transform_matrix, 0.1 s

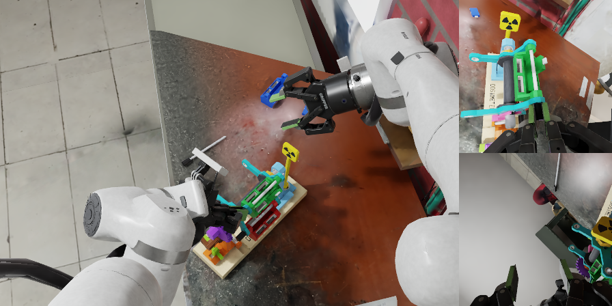R 598 -199 303, 27 80 -54, -61 -29 -74, 61. L 433 -69 222, 13 -74 -67, -78 -49 39, 12. Camera 2 62 1208, 50 -13 -86, -25 -97 0
right matrix: 0.743 -0.614 0.266 0.598 -0.524 -0.287 0.802 -0.199 -0.416 -0.735 -0.535 0.303; gripper: 0.061
left matrix: 0.615 -0.778 0.128 0.433 -0.467 -0.491 -0.736 -0.069 0.635 0.393 -0.665 0.222; gripper: 0.012

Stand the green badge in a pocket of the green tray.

right matrix: 0.832 -0.516 0.202 0.616 -0.449 -0.414 0.792 -0.205 -0.325 -0.750 -0.576 0.298
left matrix: 0.570 -0.800 0.189 0.419 -0.496 -0.518 -0.697 -0.076 0.655 0.303 -0.692 0.209; gripper: 0.000
